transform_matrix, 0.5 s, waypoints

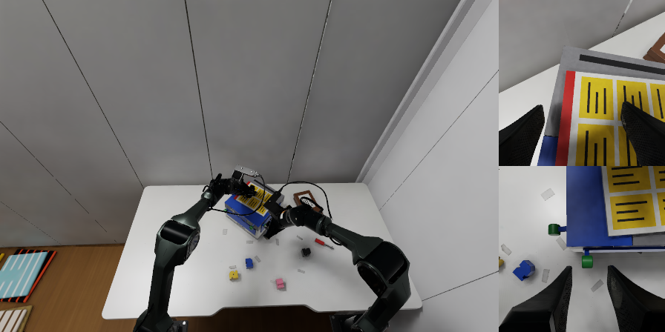R 349 -50 154, 30 36 -88, 76 -65 -1, 36. L 529 43 158, 53 -41 -74, -50 -86 11, 76. Camera -84 59 985, 67 -3 -74, -3 -100 2
right matrix: 0.571 0.763 0.302 0.349 0.671 -0.646 0.364 -0.050 0.473 -0.006 -0.881 0.154; gripper: 0.036
left matrix: 0.681 -0.503 0.532 0.529 -0.315 -0.857 -0.407 0.043 0.661 0.110 -0.742 0.158; gripper: 0.076

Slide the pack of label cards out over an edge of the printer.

right matrix: 0.566 0.766 0.304 0.351 0.671 -0.643 0.369 -0.048 0.478 -0.005 -0.878 0.154; gripper: 0.035
left matrix: 0.679 -0.505 0.533 0.531 -0.312 -0.856 -0.413 0.038 0.664 0.114 -0.739 0.161; gripper: 0.075
